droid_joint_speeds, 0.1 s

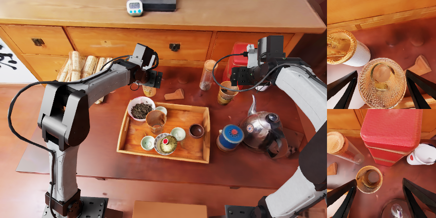R joints 3 104 87 -37 0 0, 477 -285 169, 58 3 -81, 6 -100 1, 89. L joints -24 125 100 -29 -8 -10, 521 102 97, 59 -12 -80, -20 -98 0, 94. Camera -17 -1 709, 53 4 -85, 5 -100 -1

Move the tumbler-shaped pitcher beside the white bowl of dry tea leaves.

[0.00, 0.00, 0.00, 0.00, 0.00, 0.00, 0.09, 0.00, 0.00, 0.00, 0.00, 0.00, 0.00, 0.09]
